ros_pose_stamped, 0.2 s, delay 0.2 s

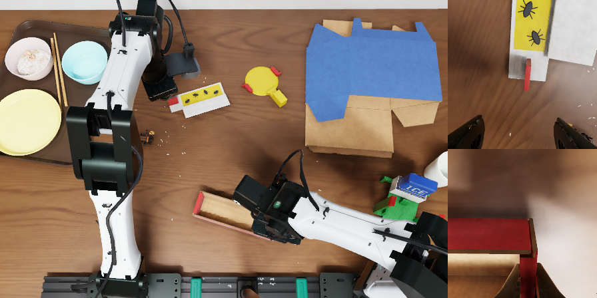R 132 -59 34, -1 -2 -100, -30 -95 2, 9. L 460 205 88, 5 -5 -100, -93 -37 -3, 48. Camera 18 52 908, 33 1 -94, 0 -100 -1
right_pose: {position: {x: 0.1320, y: -0.0593, z: 0.0342}, orientation: {x: 0.988, y: -0.151, z: -0.006, w: 0.011}}
right_gripper: {position: 0.0086}
left_pose: {position: {x: 0.4599, y: 0.2046, z: 0.0879}, orientation: {x: 0.827, y: -0.561, z: 0.037, w: 0.007}}
left_gripper: {position: 0.0478}

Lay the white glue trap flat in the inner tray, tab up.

right_pose: {position: {x: 0.1316, y: -0.0597, z: 0.0425}, orientation: {x: 0.988, y: -0.151, z: -0.004, w: 0.013}}
right_gripper: {position: 0.0363}
left_pose: {position: {x: 0.4566, y: 0.1933, z: 0.0714}, orientation: {x: 0.817, y: -0.574, z: 0.042, w: 0.046}}
left_gripper: {position: 0.0319}
